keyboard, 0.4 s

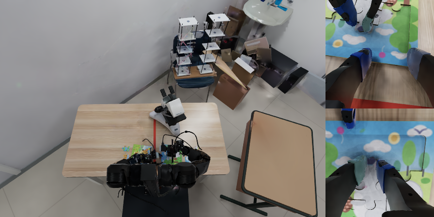R 45 1315 387, -36 93 0, 2 0 100, 12. L 3 1313 346, 87 47 11, 12 0 -99, 40. Camera 1329, 0 86 51, 100 -1 0

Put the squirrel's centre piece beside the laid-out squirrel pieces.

R> d1 r20 x7 L> x1
